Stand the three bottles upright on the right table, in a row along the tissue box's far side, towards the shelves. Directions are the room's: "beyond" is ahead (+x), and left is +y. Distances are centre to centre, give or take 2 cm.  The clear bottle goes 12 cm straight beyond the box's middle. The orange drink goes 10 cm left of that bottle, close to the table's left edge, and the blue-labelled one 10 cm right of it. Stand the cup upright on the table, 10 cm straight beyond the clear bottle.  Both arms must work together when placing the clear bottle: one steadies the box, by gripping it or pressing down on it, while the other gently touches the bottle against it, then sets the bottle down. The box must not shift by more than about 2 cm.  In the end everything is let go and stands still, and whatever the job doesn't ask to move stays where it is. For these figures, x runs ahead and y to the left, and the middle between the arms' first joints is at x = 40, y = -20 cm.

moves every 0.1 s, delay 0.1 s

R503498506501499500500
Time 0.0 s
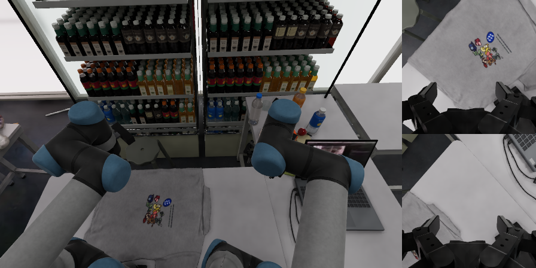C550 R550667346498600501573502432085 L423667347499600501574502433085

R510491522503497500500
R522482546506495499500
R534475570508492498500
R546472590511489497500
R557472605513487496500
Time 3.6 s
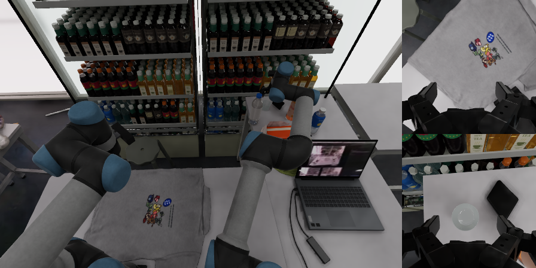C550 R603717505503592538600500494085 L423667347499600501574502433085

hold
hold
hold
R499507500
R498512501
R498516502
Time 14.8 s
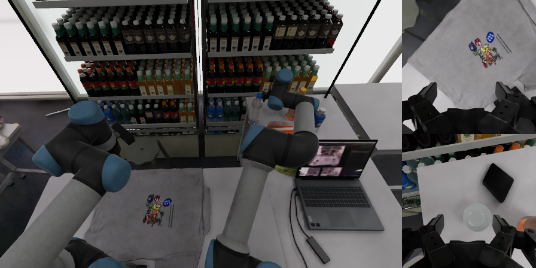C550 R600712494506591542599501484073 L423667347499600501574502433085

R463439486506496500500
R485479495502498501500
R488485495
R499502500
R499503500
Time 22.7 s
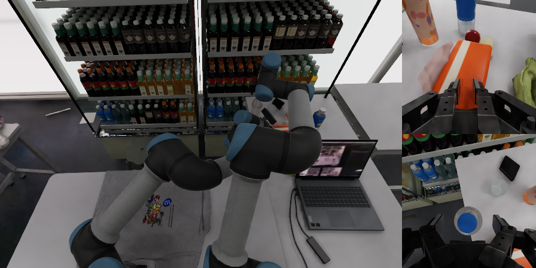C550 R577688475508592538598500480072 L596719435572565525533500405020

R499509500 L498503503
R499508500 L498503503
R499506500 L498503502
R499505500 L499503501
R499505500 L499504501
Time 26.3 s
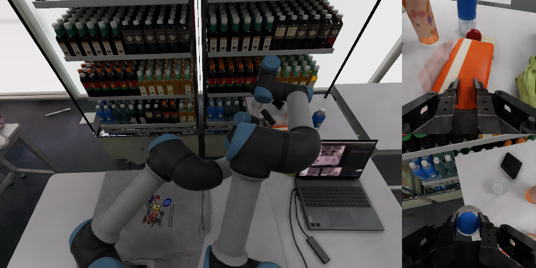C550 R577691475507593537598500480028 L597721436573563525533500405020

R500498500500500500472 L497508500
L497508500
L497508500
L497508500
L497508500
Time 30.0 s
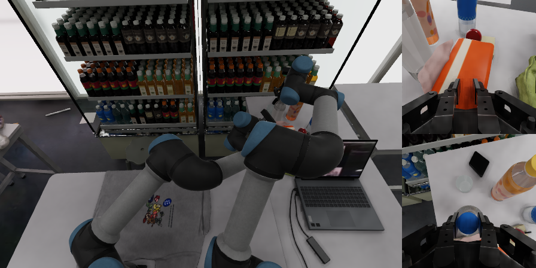C550 R606689467507593536598500480028 L597721436573563525533500405020

R502497495 L497508500
R502497496 L497508500
R502496496 L497508500
R502496496 L497508500
R502496496 L497508500
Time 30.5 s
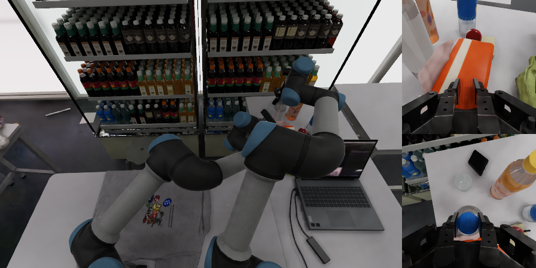C550 R607689465507593536598500480028 L597721436573563525533500405020

R502497497 L497508500
R502496497 L497508500
R502496497 L497508500
R502496496 L497508500
R501496496 L497508500
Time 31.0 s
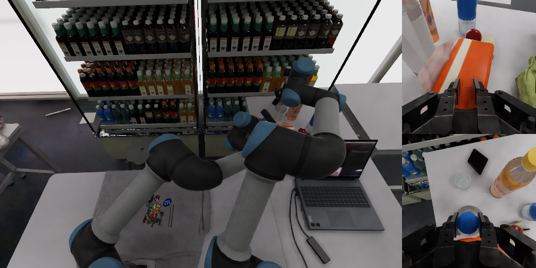C550 R607689464507593536598500480028 L597721436573563525533500405020

R501496496 L497508500
R502496497 L497508500
R502497497 L497508500
R502497498 L497508500
R502497498 L497508500
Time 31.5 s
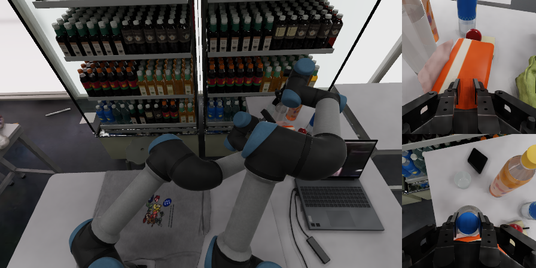C550 R607689463507593537598500480028 L597721436573563525533500405020

R502497499 L497508500
R502497499 L497508500
R502497499 L497508500
R502497499 L497508500
R501497499 L497508500
L497508500
L497508500
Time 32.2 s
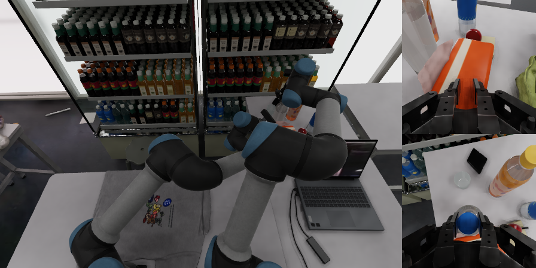C550 R607688463507593537598500480028 L597721436573563525533500405020

L497508500
L497508500
L497508500
L497508500
R500501503 L497508500
R500502507 L497508500
R500503509 L497508500
R500503509 L497508500
R499504508 L497508500
R499504508 L497508500
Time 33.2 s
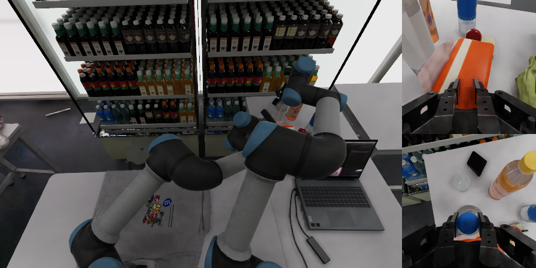C550 R608688465508592537598500480028 L597721436573563525533500405020

R498505507 L497508500
R499504507 L497508500
R498504507 L497508500
R498504506 L497508500
R498505505 L497508500
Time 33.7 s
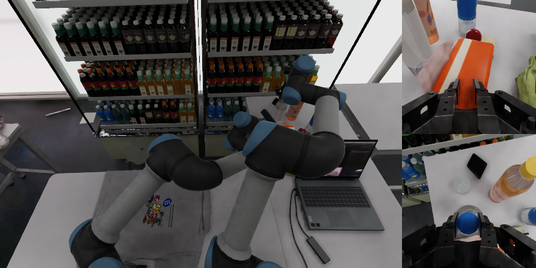C550 R608688467508592537598500480028 L597721436573563525533500405020

R499505505 L497508500
R499504505 L497508500
R498504505 L497508500
R498504505 L497508500
R498504505 L497508500
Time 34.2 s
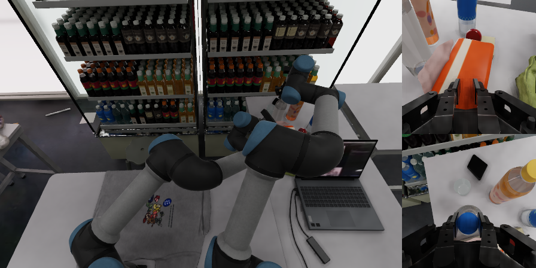C550 R608688469508592537598500480028 L597721436573563525533500405020

R498504504 L497508500
R498505503 L497508500
R498506503 L497508500
R498506503 L497508500
R498506504 L497508500
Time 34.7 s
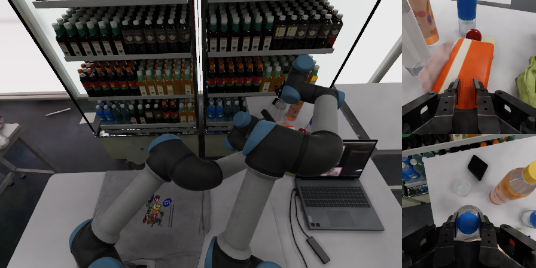C550 R608689470507593537598500480028 L597721436573563525533500405020

R498506504 L497508500
R499506503 L497508500
R499504502 L497508500
R499504502 L497508500
R498504502 L497508500
R499504502 L497508500
R499503502 L497508500
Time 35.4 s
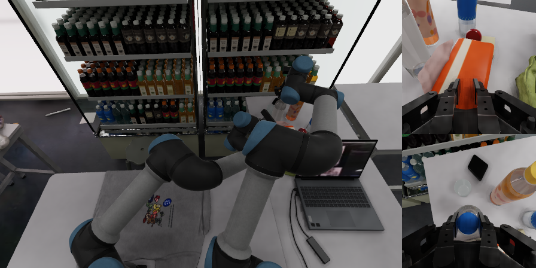C550 R608690470507593537598500480028 L597721436573563525533500405020

R499502501 L497508500
L497508500
L497508500
L497508500
L497508500
L497508500
L497508500
L497508500
R500501500500500500536 L497508500
R500502500500500500536 L497508500
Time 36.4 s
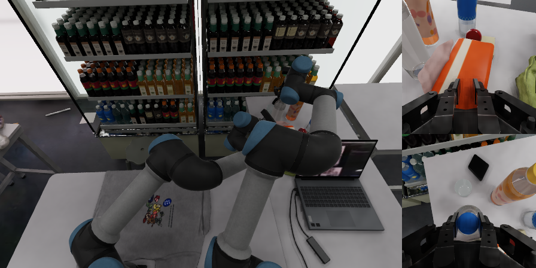C550 R608690470507593537598500480028 L597721436573563525533500405020

R500502500500500500536 L497508500
R500502500500500500527 L497508500
R500496499500500500514 L497504500
R500490498 L497499500
R500485497 L497495500
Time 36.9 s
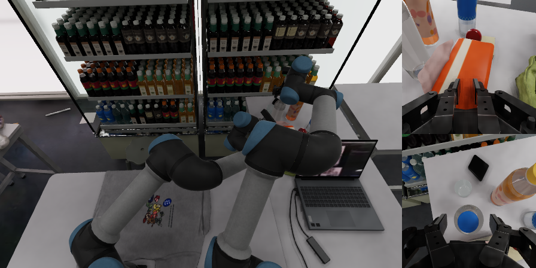C550 R608690470508592537598500480064 L597721436573564525533500405020

R500482498 L497491501
R500480498 L498487501
R500479497 L498484501
R500483497 L498485501
R501489498 L499489501
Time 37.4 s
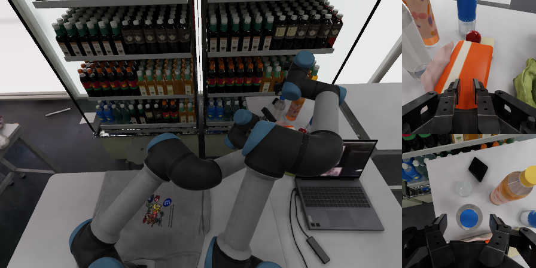C550 R607684470507593537598500480064 L596718436572565525533500405020

R501493500 L499493501
R501494500 L499495501
R501495499 L499495501
R501496499 L499495501
R501496499 L499496501
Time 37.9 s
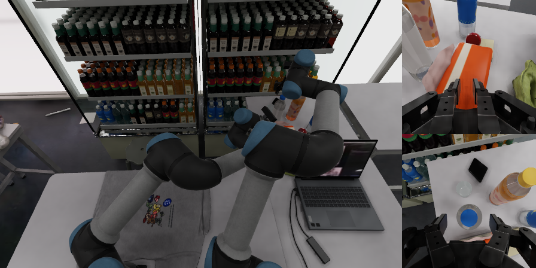C550 R607683470507593537598500480064 L596717436572565525533500405020

R501496499 L499497501
R501497499 L499498501
R501497499
R501496499
R501496499
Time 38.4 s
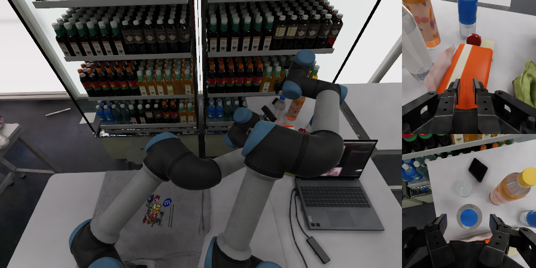C550 R607682469507593537598500480064 L596716436572565525533500406020

R501497499
R501498500
R501498500
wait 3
L496498500
L483491499
L465481498500498500500
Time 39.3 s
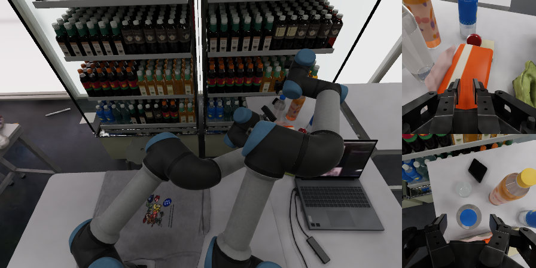C550 R607682469508593537598500480064 L595715436572565525533500406020

L447473495500497501500
L433468490500496501500
L421467484499496501500
L413467477499495501500
L410470470499495501500
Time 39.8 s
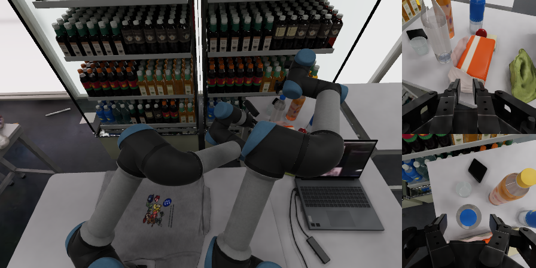C550 R608682469508593537598500480064 L567703433570566528538500407020

L413474465500495501500
L419481463500496501500
L430487465500496501500
L446491471
L466497480
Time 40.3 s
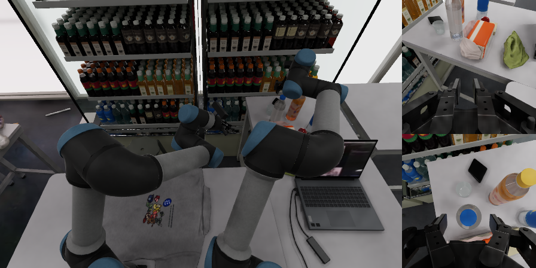C550 R608682469508592537598500480064 L531692419566567533544500410020

L485500490
L497502497
hold
L500502499
L500502499
L500502499
L500502500
L500502500
L500502500
L500502499
L501502499
L501502500
L501502500
L500502500
R518498510502502500500 L500502500
R560496530507507498500 L500502500
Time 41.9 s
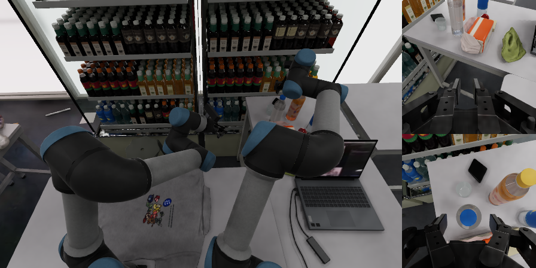C550 R608681470508592538598500480064 L524691415566567534545500411020

R598497543512512497500 L501502499
R593501536511512497500 L501502500
R550504517506506499500 L500502500
R513505505 L500502500
R499506501
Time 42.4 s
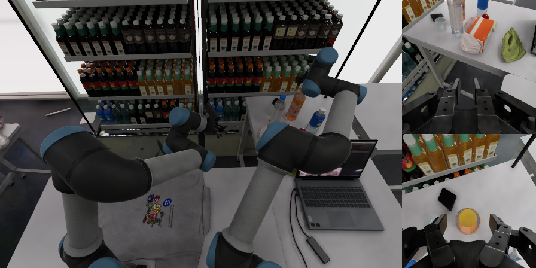C550 R638679481516586548595500468064 L524691415566567533545500411020

R500505501
R500506501
R500506501
R500506500
R500506500
R500505500
R500504501
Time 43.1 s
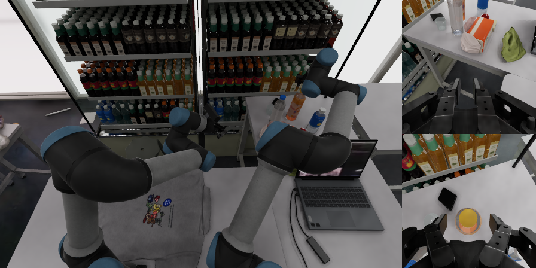C550 R638680481516586548595500468064 L524691415566567533545500411020

R500504501
R500503500
R499503500
R499502500
hold
hold
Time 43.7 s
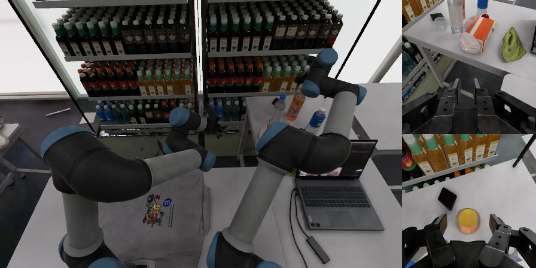C550 R638680482516586548595500468064 L524692415566567533545500411020

R500505501
R500508502
R500511503
R500511502
R500511502
R499510502
R499510502
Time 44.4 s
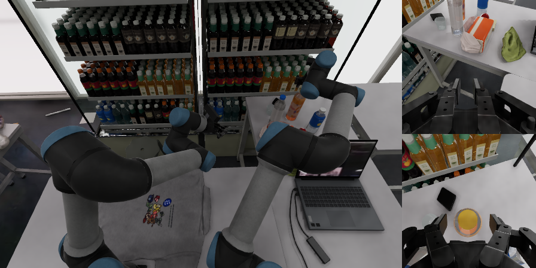C550 R639683482516586548595500468064 L524692415566567533545500411020

R499509502
R499509502
R499509502
R499508502
R499507501
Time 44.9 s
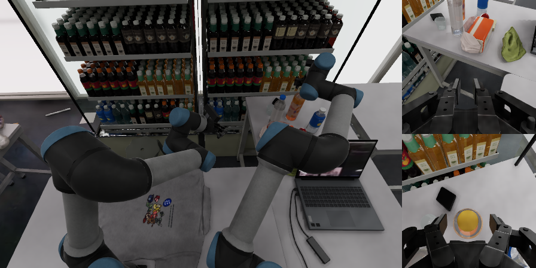C550 R639685483516586548595500468064 L524692415566567533545500411020

R499507501
R499506501
R499506501
R499506501
R499506502
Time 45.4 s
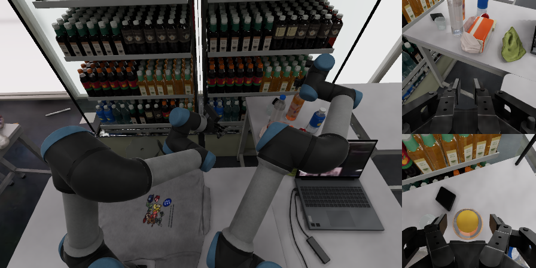C550 R639687483516586548595500468064 L524692415566567533545500411020

R499506502
R499506501
R499506501
R499506501
R499506501
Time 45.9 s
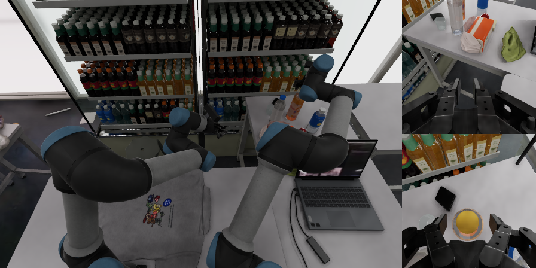C550 R639688484516586548595500468064 L524692415566567533545500411020

R499505501
R499505501
R499504501
R499504501
R499503501
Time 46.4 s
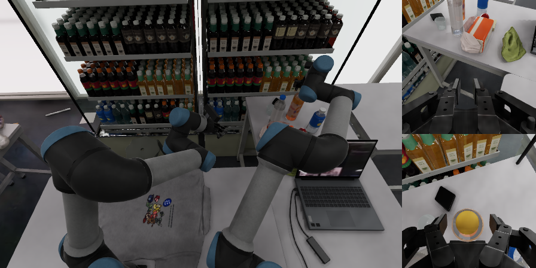C550 R639689484516586548595500468064 L524692415566567533545500411020

R498503501
R498502500
R499503500
R499502500
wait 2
R499501501500500500460
R499501500500500500460
